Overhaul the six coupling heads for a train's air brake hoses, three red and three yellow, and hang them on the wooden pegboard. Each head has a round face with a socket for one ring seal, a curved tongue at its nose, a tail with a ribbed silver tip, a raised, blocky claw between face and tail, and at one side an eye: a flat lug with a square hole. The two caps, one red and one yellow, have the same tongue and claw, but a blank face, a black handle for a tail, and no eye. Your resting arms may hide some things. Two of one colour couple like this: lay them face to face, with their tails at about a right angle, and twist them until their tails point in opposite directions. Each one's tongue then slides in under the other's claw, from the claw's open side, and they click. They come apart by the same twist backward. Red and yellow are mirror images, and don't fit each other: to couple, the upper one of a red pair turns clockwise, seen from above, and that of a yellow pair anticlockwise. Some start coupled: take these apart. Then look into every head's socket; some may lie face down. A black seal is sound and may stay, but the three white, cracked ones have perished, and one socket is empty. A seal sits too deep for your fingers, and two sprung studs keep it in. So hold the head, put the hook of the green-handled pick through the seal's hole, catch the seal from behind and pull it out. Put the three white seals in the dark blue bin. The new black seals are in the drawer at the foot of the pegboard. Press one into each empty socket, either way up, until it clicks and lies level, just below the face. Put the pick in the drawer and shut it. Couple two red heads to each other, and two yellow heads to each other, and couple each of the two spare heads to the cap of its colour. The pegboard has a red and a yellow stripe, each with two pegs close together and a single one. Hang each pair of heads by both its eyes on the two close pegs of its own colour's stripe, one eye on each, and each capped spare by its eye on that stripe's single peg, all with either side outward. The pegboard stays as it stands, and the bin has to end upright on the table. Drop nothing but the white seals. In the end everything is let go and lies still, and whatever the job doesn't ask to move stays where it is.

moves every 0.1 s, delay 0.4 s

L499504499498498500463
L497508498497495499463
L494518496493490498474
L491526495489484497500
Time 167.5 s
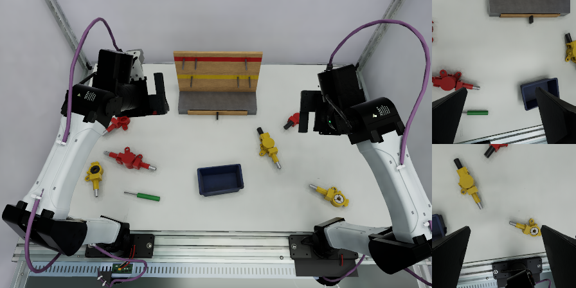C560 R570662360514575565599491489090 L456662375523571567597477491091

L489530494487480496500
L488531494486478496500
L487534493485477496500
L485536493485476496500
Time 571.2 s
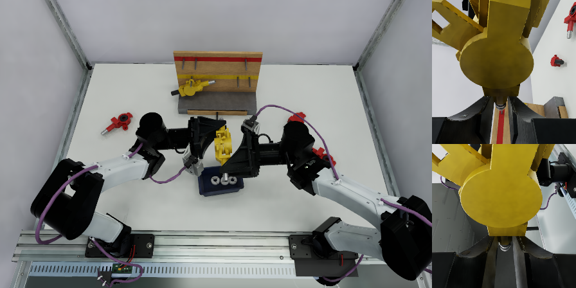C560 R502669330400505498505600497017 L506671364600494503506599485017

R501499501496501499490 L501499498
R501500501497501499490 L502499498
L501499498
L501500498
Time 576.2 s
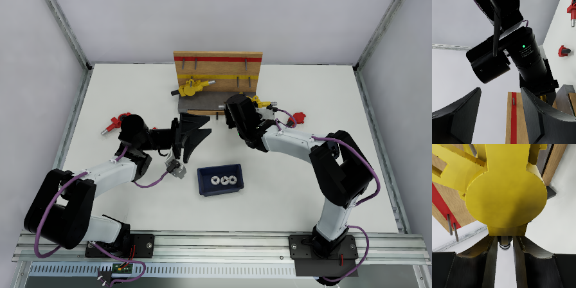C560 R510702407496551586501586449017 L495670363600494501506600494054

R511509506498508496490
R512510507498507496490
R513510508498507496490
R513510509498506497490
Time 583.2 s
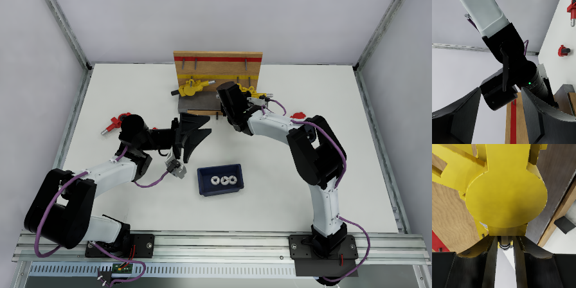C560 R508708422504552585502585448017 L495670363600494501506600494054

R502507497
R502507497
R502507497
R502507497
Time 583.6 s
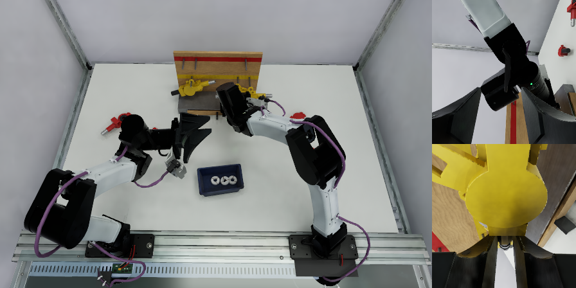C560 R508708422504551586502586449017 L495670363600494501506600494054

R502507497
R502507497
R502507497
R502506498
R501502500
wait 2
R501502500
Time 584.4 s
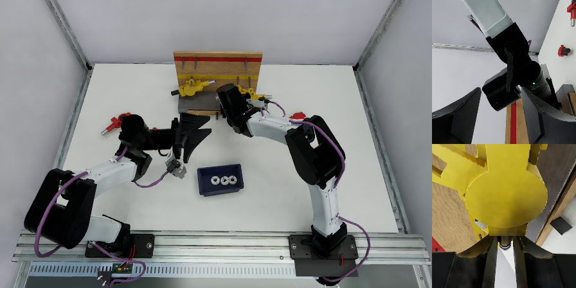C560 R508710421504552585503585448017 L495670363600494501506600494054

R501503500
R501503501
R501504502
R501504503
R501503504
R501502504
R500501504
R499501503
R499501503
R499501503
R499501503
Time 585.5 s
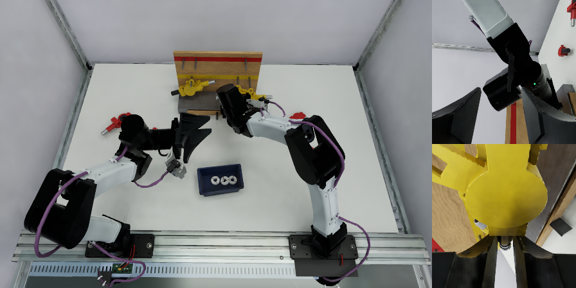C560 R508710421505552586503586448017 L495670363600494501506600494054

R498501502
R498501502
R498501500
R498500499
R499500498
R499499498
R499500498
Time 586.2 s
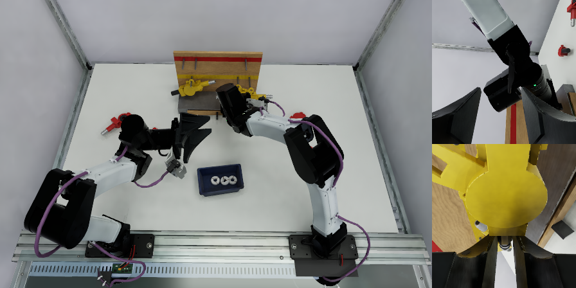C560 R509710423506551586502586448017 L495670363600494501506600494054

R499499498
hold
R500500500
R500500501
R500501503502499500490
R499502505505499500490
R499503507509499500490
R499503508513499500490
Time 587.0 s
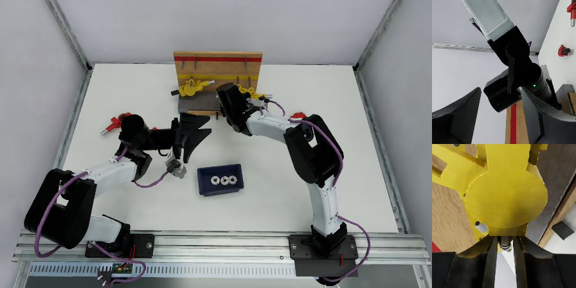C560 R509710423505552585503585448017 L495670363600494501506600494054

R500504508515500500490
R500504508516500499490
R500504508517500499490
R500503508517500499490
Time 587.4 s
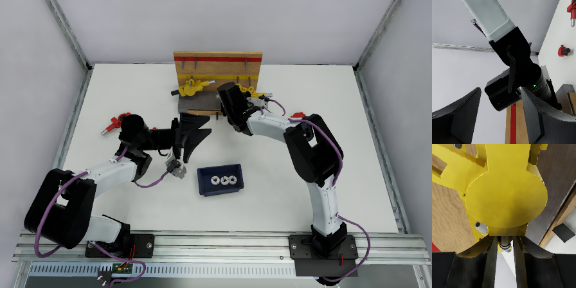C560 R509711424504549587504587451017 L495670363600494501506600494054

R500503507517500499490
R500503506517501499490
R501502505517501499490
R501502504516500498490
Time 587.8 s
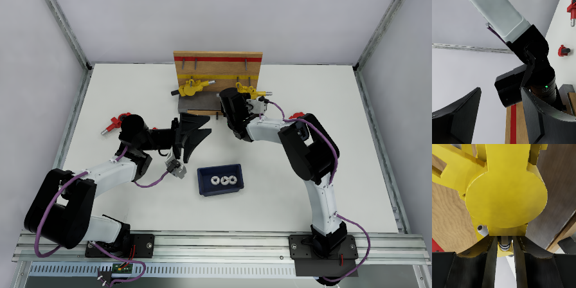C560 R509712427504536593505593463017 L495670363600494501506600494054

R501502502514500498490
R501502500511500499490
R500501497508500499490
R500501496505500500490
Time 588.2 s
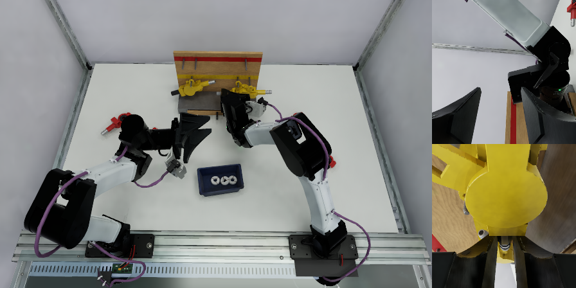C560 R509712430505523597506597477017 L495670363600494501506600494054

R500501495503500500490
R500501495
R500501495
R500501495
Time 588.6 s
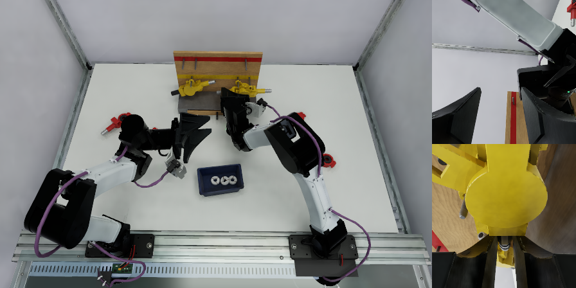C560 R509713431505515599507599484017 L495670363600494501506600494054

R500500496
R500500497
hold
hold
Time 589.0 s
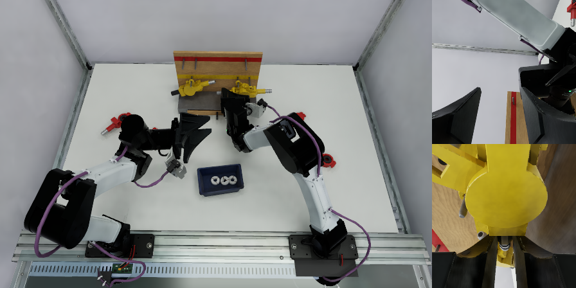C560 R509713431505514599507599486017 L495670363600494501506600494054

hold
R499501500
hold
R499501502
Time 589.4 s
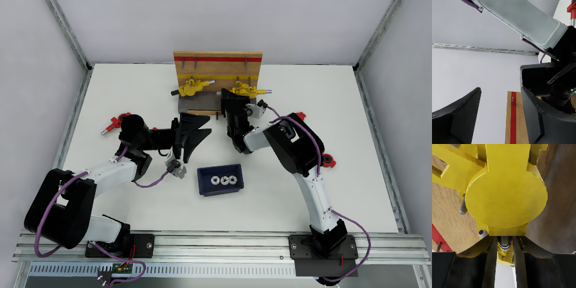C560 R509713430504513599507599487017 L495670363600494501506600494054

R499501504
R499501505
R499501507
R499501508
R499501508
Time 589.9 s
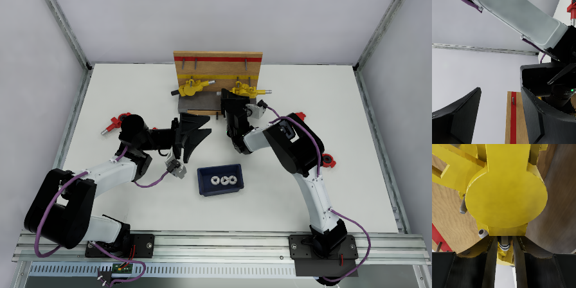C560 R509713430505513599507599487017 L495670363600494501506600494054

R499501508
R500501507
R500501507
R500501507
R500501507
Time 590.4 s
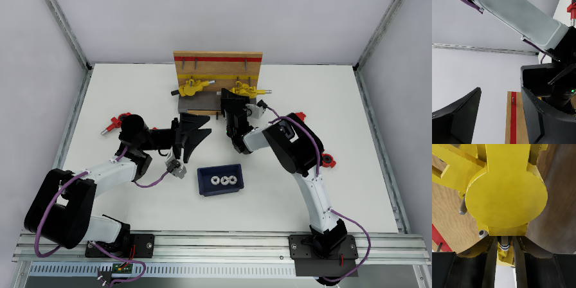C560 R509713431505512599506599487017 L495670363600494501506600494054

R500501506
R500501504
R499501502
hold
hold
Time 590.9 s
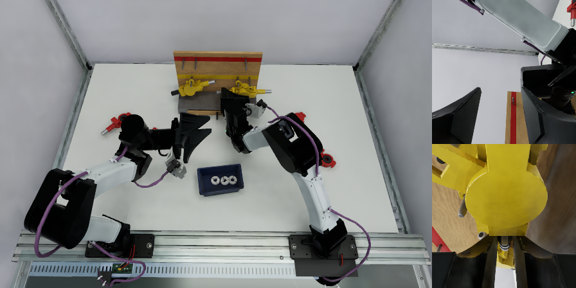C560 R509713432506512599506599487017 L495670363600494501506600494054

hold
hold
hold
hold
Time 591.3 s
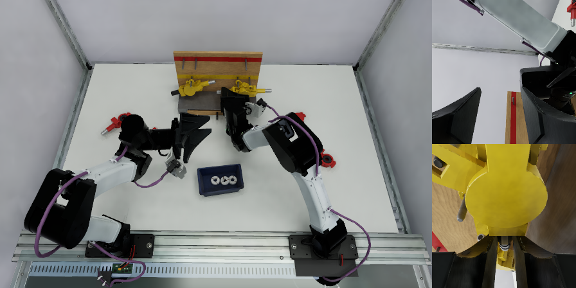C560 R509713432506513599507599487017 L495670363600494501506600494054

R499500501
R499500503500500501490
R499500506500500502490
R499501508500500503490
R498501507
R499501506500500503490
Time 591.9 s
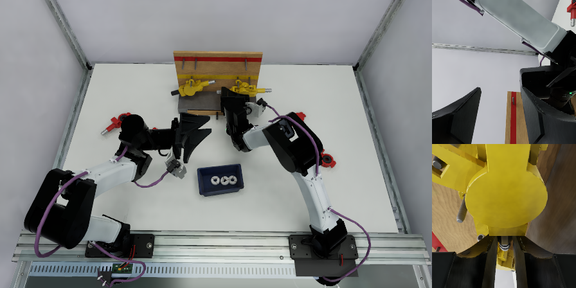C560 R509713433506513599507599486017 L495670363600494501506600494054

R499501503
hold
R499501500500500501529
R500502500500500500529
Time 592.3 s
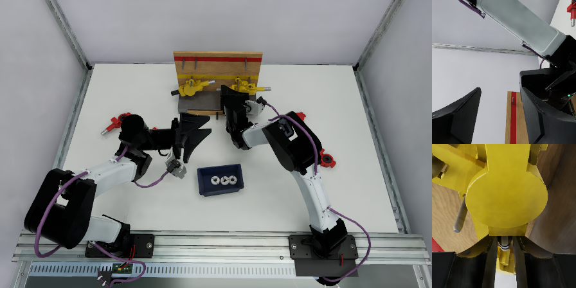C560 R509713435506513599504599487017 L495670363600494501506600494054

R500501500500500500527
R503495501502503501500
R505489502503504502500
R505488502504504502500
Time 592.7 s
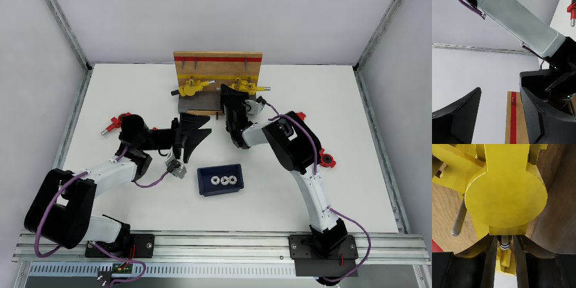C560 R508715435503515599505599485043 L495670363600494501506600494054

R505488502503504502500
R504488498503503502500
R502488494503502502500
R500488485503501502500
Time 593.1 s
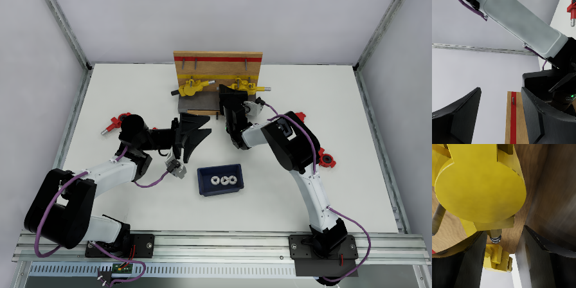C560 R507716435502516599506598484045 L495670363600494501506600494054

R500489478
R502489472
R502483473
R503479476503501502500
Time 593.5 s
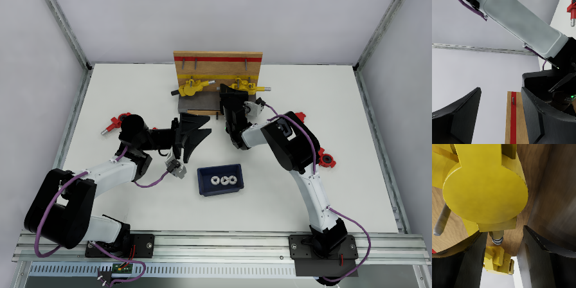C560 R508715435504515599504599485045 L495670363600494501506600494054

R504479480503501502500
R505484485503501502500
R505487487
R505489488
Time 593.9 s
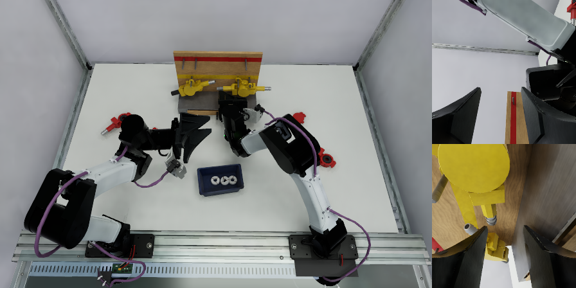C560 R506716427504516599505599484045 L495670363600494501506600494054

R505489487
R504487486
R504486486
R504487488
